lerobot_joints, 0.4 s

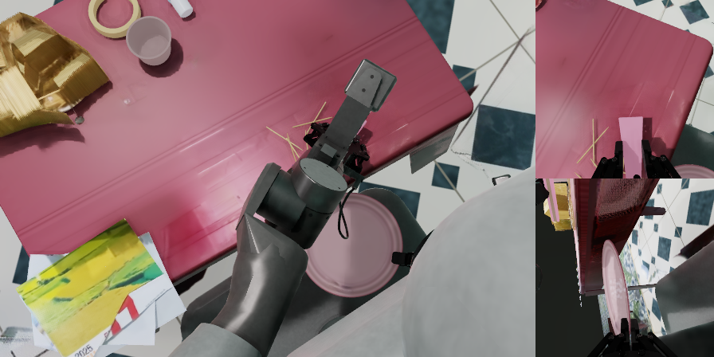R joints -10 9 -40 -5 85 -4 79, 85 -120 -44, 64 70 -31, -21 -22 -95, 2. L joints -9 6 64 -77 -6 41 -5, 270 -139 41, 24 -51 -82, -90 -43 0, 22. Camera 118 89 1017, 16 -10 -98, -54 -84 0
{"right_j1.pos": -9.7, "right_j2.pos": 9.1, "right_j3.pos": -40.0, "right_j4.pos": -4.7, "right_j5.pos": 84.7, "right_j6.pos": -3.7, "right_j7.pos": 79.2, "right_grip.pos": 2, "left_j1.pos": -8.8, "left_j2.pos": 6.3, "left_j3.pos": 64.3, "left_j4.pos": -76.9, "left_j5.pos": -5.7, "left_j6.pos": 40.7, "left_j7.pos": -5.0, "left_grip.pos": 31}

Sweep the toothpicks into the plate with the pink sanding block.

{"right_j1.pos": -9.7, "right_j2.pos": 9.1, "right_j3.pos": -40.0, "right_j4.pos": -4.7, "right_j5.pos": 84.7, "right_j6.pos": -3.7, "right_j7.pos": 79.2, "right_grip.pos": 0, "left_j1.pos": -7.6, "left_j2.pos": 3.9, "left_j3.pos": 64.6, "left_j4.pos": -75.5, "left_j5.pos": -5.3, "left_j6.pos": 40.9, "left_j7.pos": -2.7, "left_grip.pos": 15}
